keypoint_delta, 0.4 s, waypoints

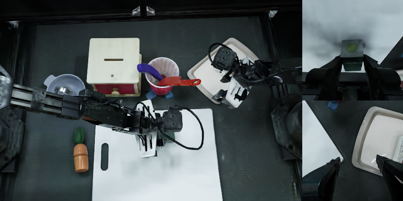R 199 790 335, -47 86 18, 50 10 86, 55. L 28 832 207, 51 86 3, -7 0 100, 35. Camera 866, 0 94 35, 100 0 0

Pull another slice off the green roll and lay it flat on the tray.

R497539453451450485424453506 L500500500502499489500499510
